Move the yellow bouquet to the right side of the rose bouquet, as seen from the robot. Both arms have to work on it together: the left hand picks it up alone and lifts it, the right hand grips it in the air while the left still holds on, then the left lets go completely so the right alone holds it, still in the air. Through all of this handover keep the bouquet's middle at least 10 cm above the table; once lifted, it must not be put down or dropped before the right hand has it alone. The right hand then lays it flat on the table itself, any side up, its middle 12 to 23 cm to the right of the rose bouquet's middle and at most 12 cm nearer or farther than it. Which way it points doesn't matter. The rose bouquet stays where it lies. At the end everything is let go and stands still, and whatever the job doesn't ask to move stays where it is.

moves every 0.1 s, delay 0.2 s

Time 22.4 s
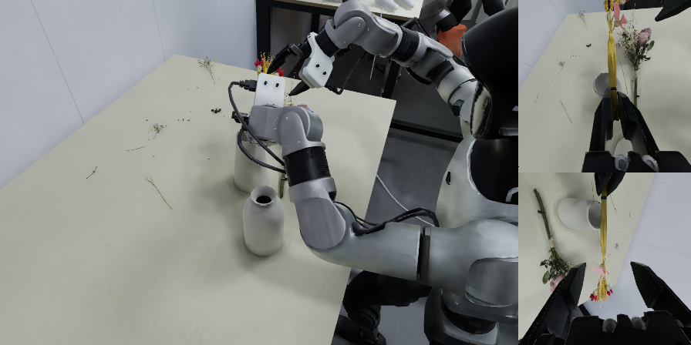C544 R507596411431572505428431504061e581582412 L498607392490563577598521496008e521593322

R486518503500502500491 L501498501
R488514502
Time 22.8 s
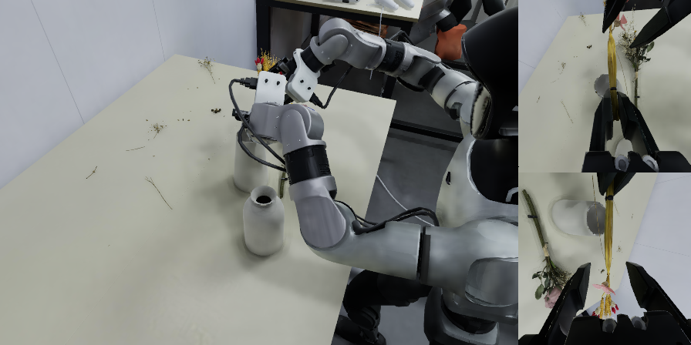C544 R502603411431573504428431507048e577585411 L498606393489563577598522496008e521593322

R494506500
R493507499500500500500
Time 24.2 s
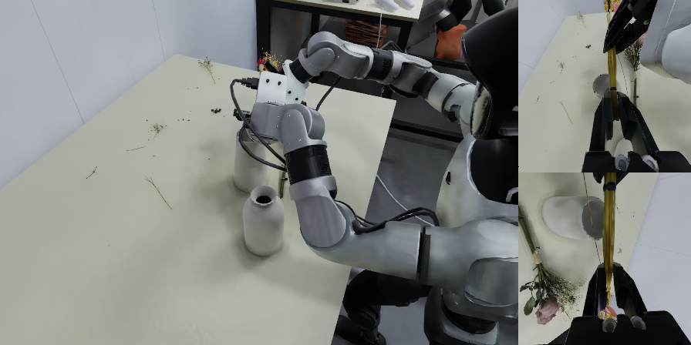C544 R497609412431572505428431508007e574587410 L499606393490564577598522495008e521593322

R500501498 L499499500
R500501498 L499499500
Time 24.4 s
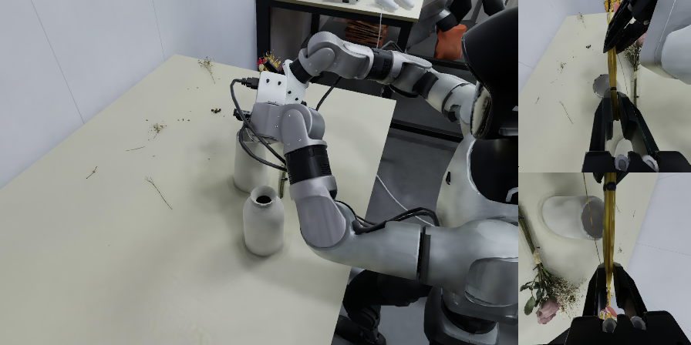C544 R497609412431572505428431508007e574587410 L499606393490563577598522495008e521593322

R500501498 L499498500
R499500498 L499498500
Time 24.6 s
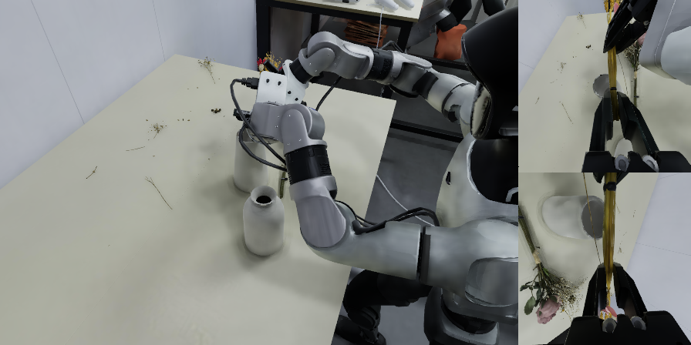C544 R497609412431572506428431508007e574587410 L499606393490564577598522495008e521593322

L499498500
L499498501
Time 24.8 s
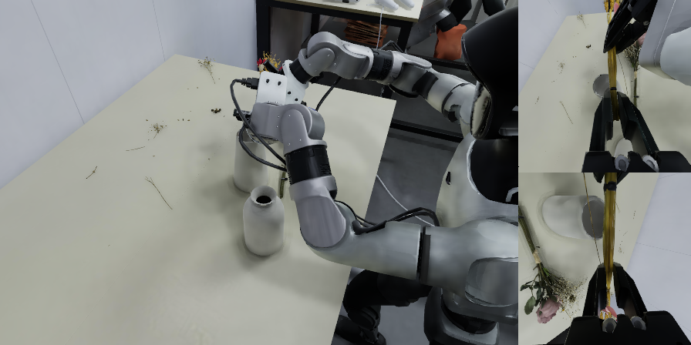C544 R497609412431572506428431508007e574587410 L499606393490564577598522495008e521593322

L499498501
L499498501
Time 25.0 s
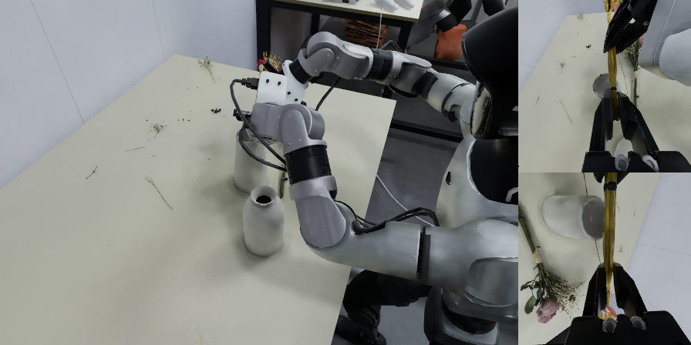C544 R497609412431572506428431508007e573587410 L499606393490564576598521495008e521593322

L499498501
L499498501
L499498501
L499498500
L499498500
hold
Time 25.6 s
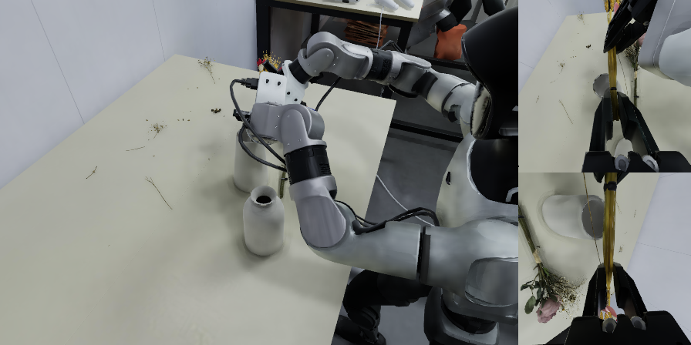C544 R497609412431573506428431508007e573587410 L499607393490564577598521495008e521593322

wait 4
L499499500500500500526
L499499500500500500526
L501500500499501500520
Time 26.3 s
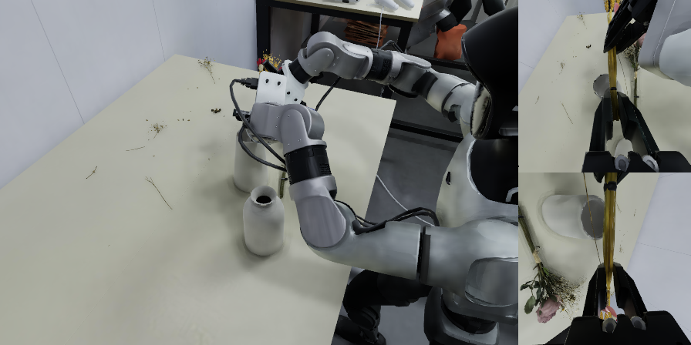C544 R497609412431573506428431507007e573587410 L498606393489563577598522496011e521592322

R501499505 L502505498
R501499504 L503506498498501498500
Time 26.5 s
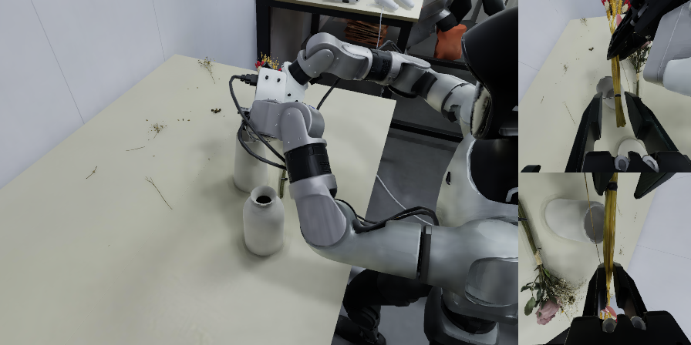C544 R497609410432573505427432506007e573587410 L498604393488562578597524496031e521592322

R500499503 L503507498498500498500
R500499503 L503507498498501498500
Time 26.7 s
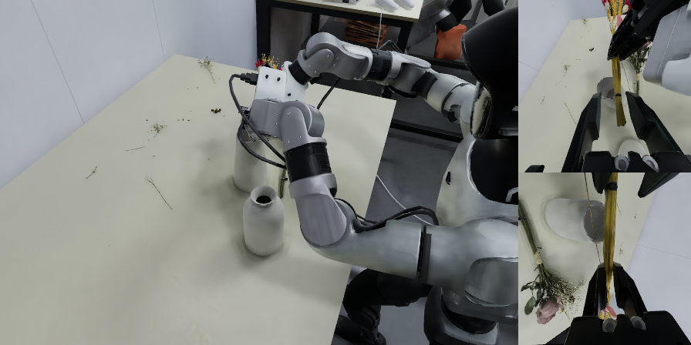C544 R497609411432573505427432506007e573587410 L498604393488562578597524496033e521592322

R500499504 L503501491498501497527
R500500504 L502495483498501497527
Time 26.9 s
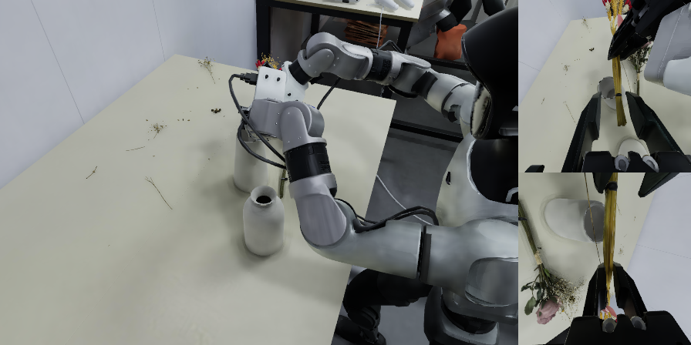C544 R497609411432573505427432506007e573587410 L497604393488562578597524496033e521592322

R505499508 L502487473498500496516
R510498512500501499493 L504482470498501496500
